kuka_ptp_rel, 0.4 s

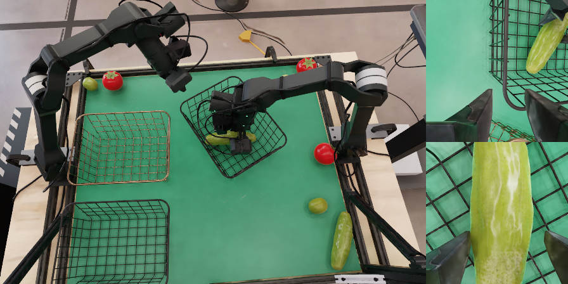R joints -13 108 72 -47 -2 -10, 75 -101 40, -1 14 -99, 100 -4 -1, 59. L joints 33 119 114 -74 23 0, 184 57 175, -23 -38 -90, -80 -44 39, 25. Camera -278 -10 867, 37 -2 -93, -8 -100 -1

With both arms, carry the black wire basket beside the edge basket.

R: PTP_REL {A1 0.00, A2 -3.18, A3 13.69, A4 -16.94, A5 0.00, A6 0.01}
R: GRIP(59.3)
L: GRIP(23.7)
